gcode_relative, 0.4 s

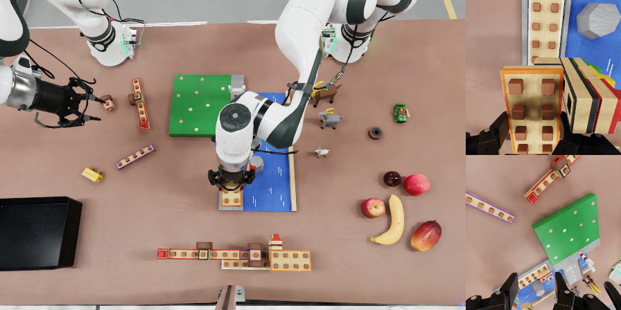R 457 -373 327, -19 52 -83, -87 31 39, 48. L 653 13 161, 21 -5 -98, -4 100 -6, 63. Camera 855 34 1047, -33 -1 -94, 0 100 -2

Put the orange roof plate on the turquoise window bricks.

T1 G91 G1 X1.4 Y-11.8 Z2.7 A-1.4 B-0.3 C0.2 S47.7
T2 G91 G1 X0.2 Y-0.6 Z-11.7 A0.3 B-0.5 C-0.2 S22.7
